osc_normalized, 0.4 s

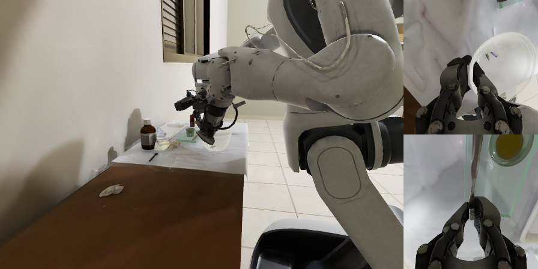R 379 -77 24, -5 25 -97, 99 14 -1, 7. L 285 137 51, 34 -30 -89, -25 -94 23, 2. Camera 54 818 279, 33 -90 -28, -94 -34 0

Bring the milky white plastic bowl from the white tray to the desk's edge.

[0.003, -0.001, 0.003, 0.000, 0.000, 0.000, 0.66, 0.001, 0.002, -0.001, 0.000, 0.000, 0.000, 0.50]
